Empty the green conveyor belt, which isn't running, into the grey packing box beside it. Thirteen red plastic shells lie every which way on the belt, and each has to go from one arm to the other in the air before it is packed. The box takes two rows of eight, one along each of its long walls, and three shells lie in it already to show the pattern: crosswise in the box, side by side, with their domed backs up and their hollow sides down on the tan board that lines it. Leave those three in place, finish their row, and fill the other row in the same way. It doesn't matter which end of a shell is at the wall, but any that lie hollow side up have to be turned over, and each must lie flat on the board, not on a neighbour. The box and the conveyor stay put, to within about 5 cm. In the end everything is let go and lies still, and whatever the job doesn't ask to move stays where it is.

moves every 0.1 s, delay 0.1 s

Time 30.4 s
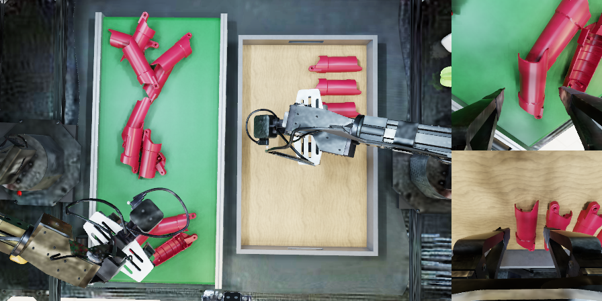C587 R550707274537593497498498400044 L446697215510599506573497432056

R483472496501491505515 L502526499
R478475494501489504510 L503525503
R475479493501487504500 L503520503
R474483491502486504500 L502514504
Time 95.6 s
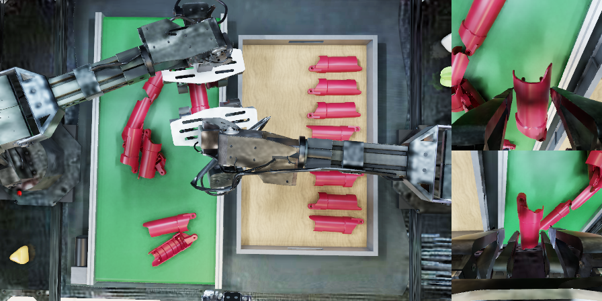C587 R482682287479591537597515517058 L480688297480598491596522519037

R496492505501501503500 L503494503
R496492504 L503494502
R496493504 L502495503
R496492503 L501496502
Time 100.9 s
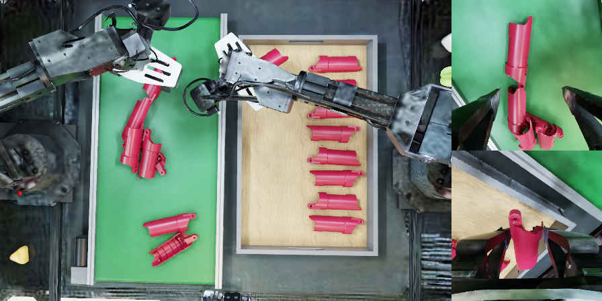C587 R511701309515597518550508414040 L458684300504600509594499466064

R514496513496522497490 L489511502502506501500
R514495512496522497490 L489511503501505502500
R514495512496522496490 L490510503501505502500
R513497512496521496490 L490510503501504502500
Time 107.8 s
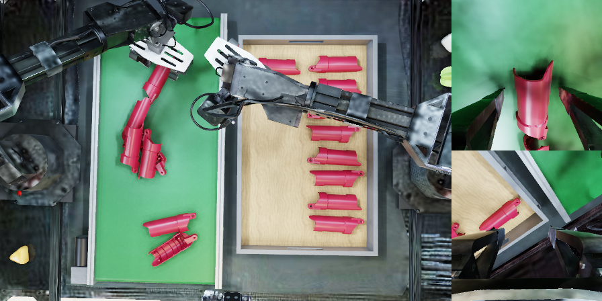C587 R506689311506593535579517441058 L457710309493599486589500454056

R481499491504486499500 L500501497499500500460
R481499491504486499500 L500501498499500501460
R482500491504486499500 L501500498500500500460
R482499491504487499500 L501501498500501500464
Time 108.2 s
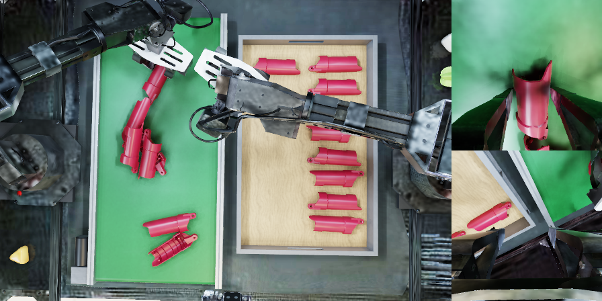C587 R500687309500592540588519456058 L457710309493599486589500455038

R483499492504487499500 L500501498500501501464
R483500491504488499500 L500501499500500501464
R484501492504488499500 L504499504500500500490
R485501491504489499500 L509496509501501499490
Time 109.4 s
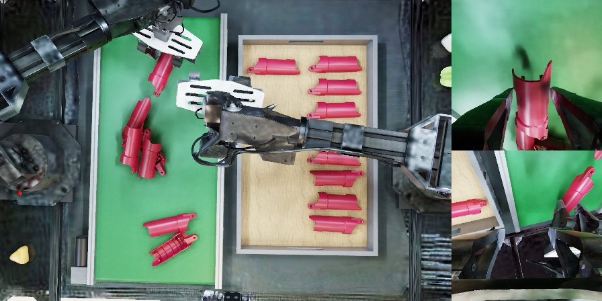C587 R487681302486586548598521492058 L463699312490599488592504461037

R491503493502494499500 L529478497509485506490
R490502493502494499500 L531480496511482507490
R491503493502494499500 L530482494511483506490
R492503495502496499500 L520487497508489504490
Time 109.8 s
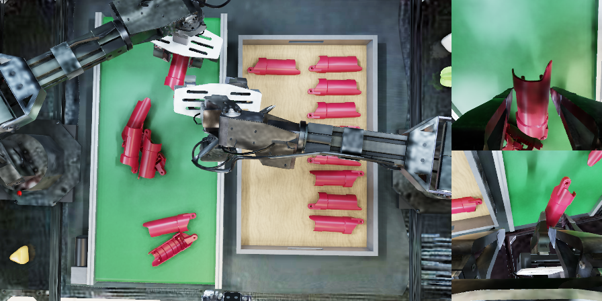C587 R485679301483585549598520498058 L472693310484599495597515479037

R493504496502497499500 L516487498507490502490
R494505496501497499500 L515487498507490502490
R494505495501497499500 L515487498507490502490
R495505496 L514489497506492501490
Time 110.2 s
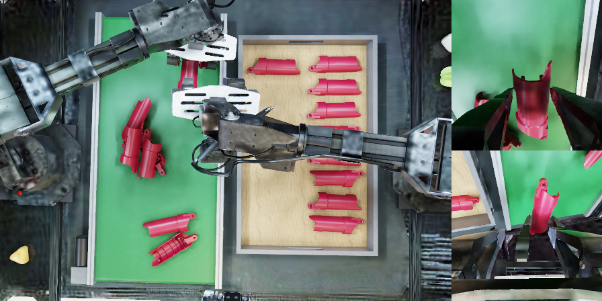C587 R484679300482585550598520501058 L477690309480598499598520493037

R495506495 L509491499505495500490
R495506496 L507491501505496500490
R495505496501498499500 L508491501505495500490
R494505496 L509491499505495500490
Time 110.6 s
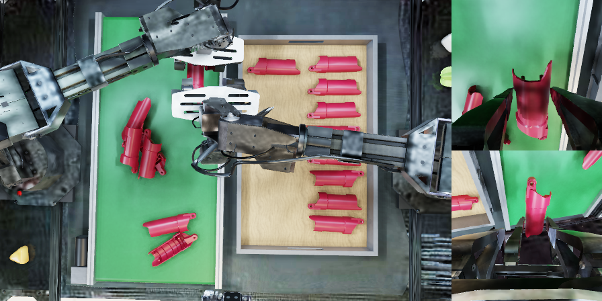C587 R484678300481584550598520502058 L480689307478597502598522500037

R494505495501497499500 L510490499505495500490
R495506496 L510490498504495500490
R497506498 L507491500504496499490
R498506499 L504493502503498499490
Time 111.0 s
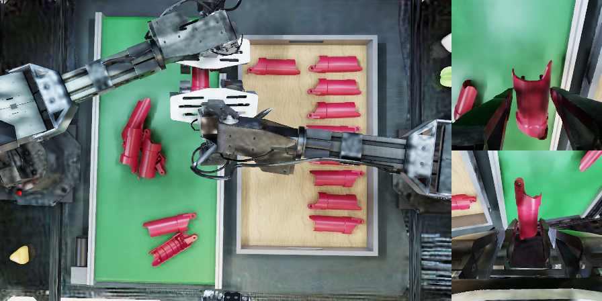C587 R483678299480584551598521504058 L482688306476597504597523506037

R497505499 L503493503502499499490
R497507499 L502494503
R498505499 L502494503
R499502499 L502493503
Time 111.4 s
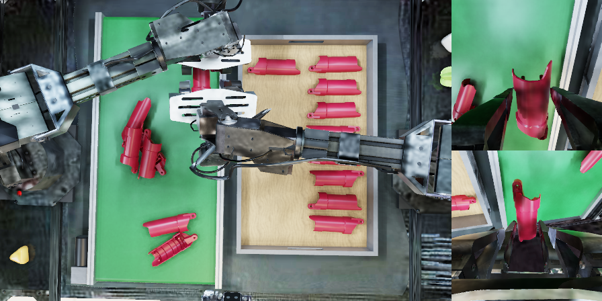C587 R483679299481584551598520504058 L483687306476597505597523507037

R499502499 L502494502
L501496502
L501498501
hold
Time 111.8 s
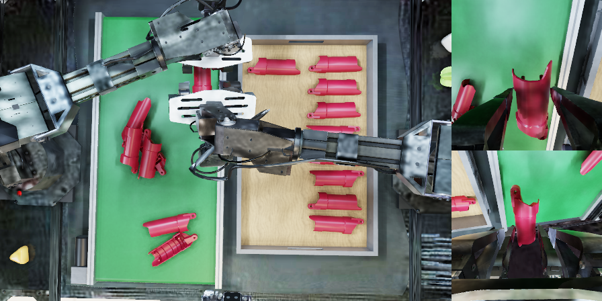C587 R482680299481584551598520505058 L483686307477597506597523508037

hold
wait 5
R501514503500499502500
R502529506500499504500
R503528506500499504500
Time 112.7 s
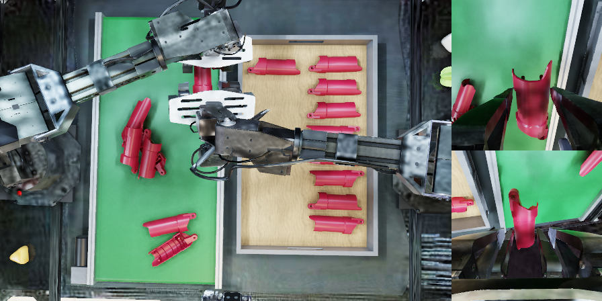C587 R481682299479584551598521506058 L483686307477597506597522508037

R502525506500500502500
R500524506500501500500
R499521505
R499517504499501499500
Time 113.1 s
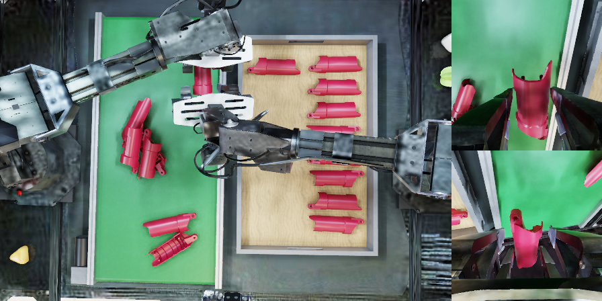C587 R480690299476583550597524508058 L483686307477597506597522508037

R498505502500500501500
R498494502500500503500
R499494502
R501495502
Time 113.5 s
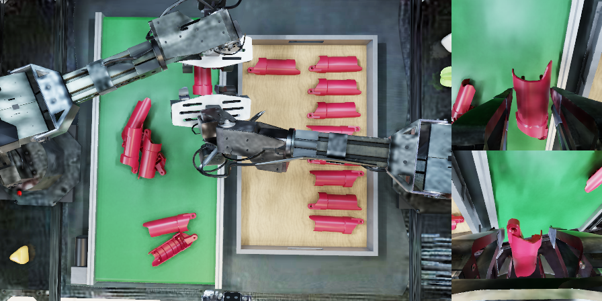C587 R479693299475583550597524509058 L483686307477597506597522508037

R502495502
R502494503
R502495502
R502495502
R502498502500501500460
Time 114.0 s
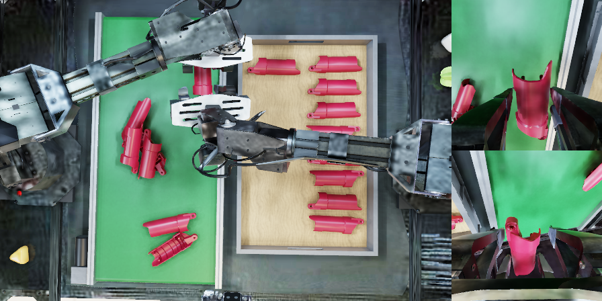C587 R479692299474583550596525509058 L483686307477597506597522508037

R502500502500501500460
R502502501500501499460
R499499500500500500460
R499499500500500500460
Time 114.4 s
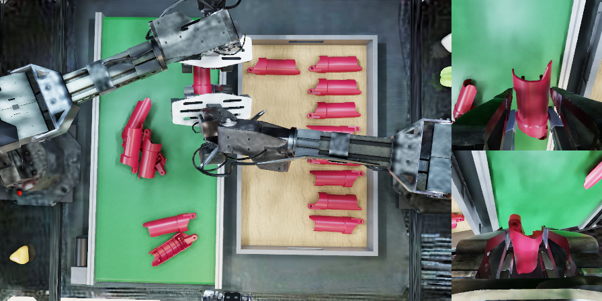C587 R479691300474583550596525508040 L483686307476597506597523508037

R499500500500500500460
L500500500500500499528
L500500500500500499528
R499509494499501500490 L500487505500500500524
R499518487 L499473511500499501505
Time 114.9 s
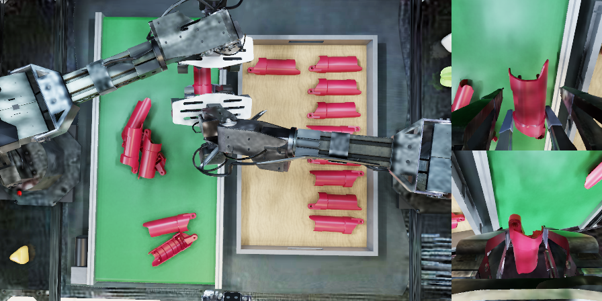C587 R479691300475583550596525507040 L484686307478597506597522508061

R507517492497506500490 L485470510501500500500
R516515497496509499490 L470477506501501501500
R521510505495512500490 L459479503
R518505506496509500490 L467484502501501501500
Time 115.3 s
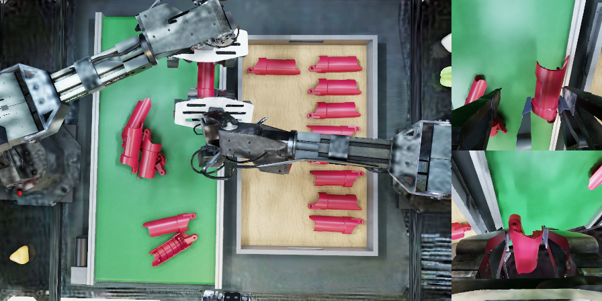C587 R482695298477584549596528498040 L480677307478597506597522507064

R520502507496510500490 L466492499500502500500
R523506506495512499490 L461497497
R525506506494514499490 L456498495501502500500
R525506505494514499490 L461502485501505500500
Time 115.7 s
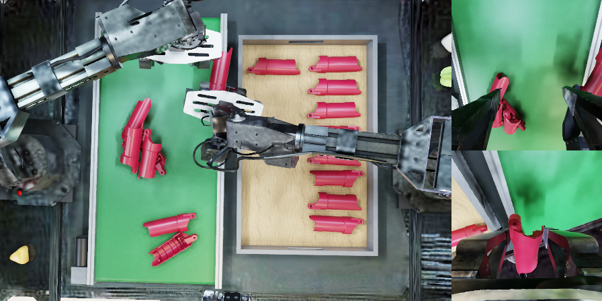C587 R489696301482586548595528484040 L468674305478597507598521504064

R524506505494515499490 L467507477501508500500
R522506504494514499490 L474510472501510500500
R521507503494514499490 L486511465501513499500
R520507503494515499490 L495511461500514499500
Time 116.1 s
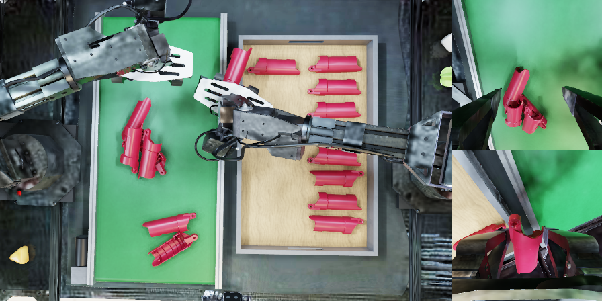C587 R496697303490589544590527466040 L458675297481598510598519497064

R519507503495514498490 L500512463500513499500
R516507503495514499490 L504511464500513500500
R513506503494515499490 L506511463500514500500
R511505503495514499490 L506510466500512500500
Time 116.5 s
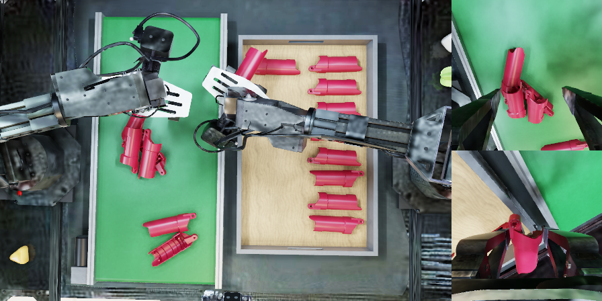C587 R502698304497592540582525449040 L459678284486598513597517481064

R510504502495514499490 L507511466500512500500
R510506502495515499490 L508512465500511501500
R509507501495514499490 L507511468500510501500
R509507501495514498490 L509510466500510500500
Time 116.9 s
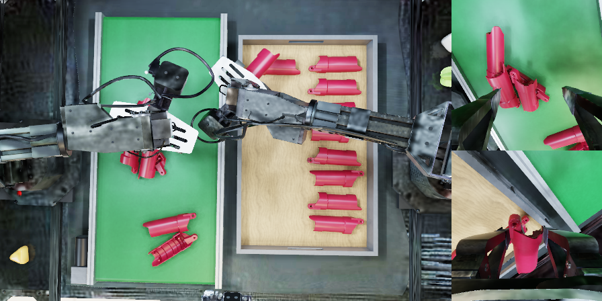C587 R507698305503594535571522434040 L463680271490598515593514467064

R510507501494515498490 L510510465500510500500
R508507500495513498490 L508508470500509500500
R508507501495514498490 L508507467500510500500
R508507500494516497490 L508507465500510499500
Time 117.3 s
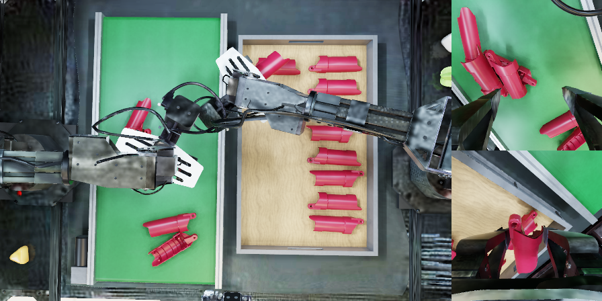C587 R510699305509595529559518421040 L466681259494599515589512456064

R507507500495513497490 L507506471500509499500
R507506499495514497490 L506506468500509499500
R507505498495516497490 L504507465500510500500
R506505498495513497490 L503506472500508500500
